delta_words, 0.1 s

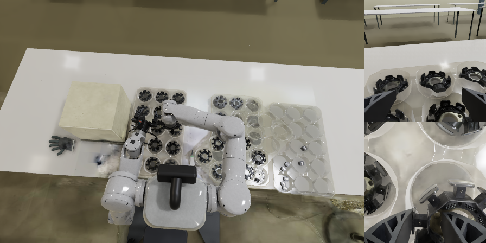R -49 1135 379, 1 100 0, 100 -1 2, 26. L -178 1074 471, 23 28 93, 97 1 -24, 80. Camera 1201, 2 94 35, 100 -2 0

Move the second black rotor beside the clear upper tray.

R left 1 up 2 away 1 tipaway 0 close 14 L right 0 tipaway 0
